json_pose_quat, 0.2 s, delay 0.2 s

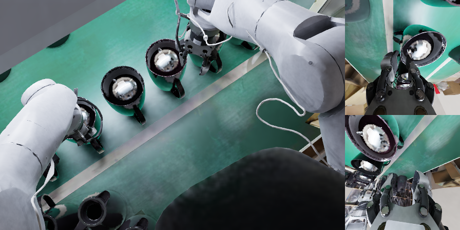R 495 -182 264, -13 21 -97, -68 -73 -7, 49. L 478 167 210, 6 1 -100, 96 29 6, 17. Camera 184 38 1045, 26 -13 -96, -45 -89 0
{"right": {"position": [0.495, -0.182, 0.264], "rotation": [0.075, -0.925, 0.359, 0.102], "gripper": 0.049}, "left": {"position": [0.478, 0.167, 0.210], "rotation": [0.022, 0.595, 0.803, 0.021], "gripper": 0.017}}

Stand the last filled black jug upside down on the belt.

{"right": {"gripper": 0.050}, "left": {"position": [0.451, 0.165, 0.253], "rotation": [0.023, 0.598, 0.801, 0.022], "gripper": 0.050}}
